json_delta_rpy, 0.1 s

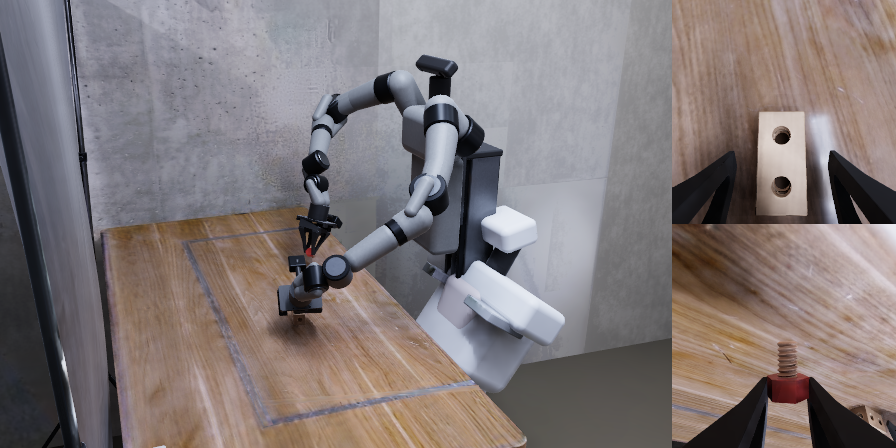R 358 -41 84, 29 17 -94, -57 82 -3, 24. L 468 211 32, -12 -67 -74, -99 17 0, 59. Camera 892 1711 831, -31 -89 -34, -94 33 0

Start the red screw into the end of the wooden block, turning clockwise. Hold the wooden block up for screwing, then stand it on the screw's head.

{"right": {"grip": 0.00}, "left": {"position": {"x": 0.0, "y": -0.7, "z": -2.0}, "grip": 0.67}}
